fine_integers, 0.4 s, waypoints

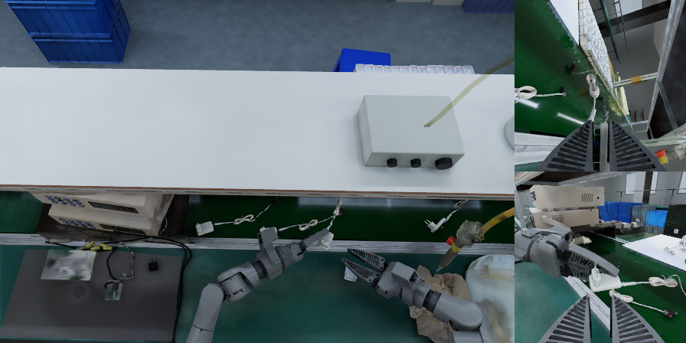R 365 -225 143, 54 76 -37, 81 -58 -2, 27. L 446 -151 117, 54 -82 -20, -10 -29 95, 19. Camera 67 43 1278, 46 2 -89, 3 -100 0
36496,-22460,14266,-19947,-10097,-13446,2694,44611,-15081,11727,17836,3027,5952,1873

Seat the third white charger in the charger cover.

37708,-22289,15708,-17853,-12020,-12479,3248,44615,-15075,11705,17836,3023,5951,0
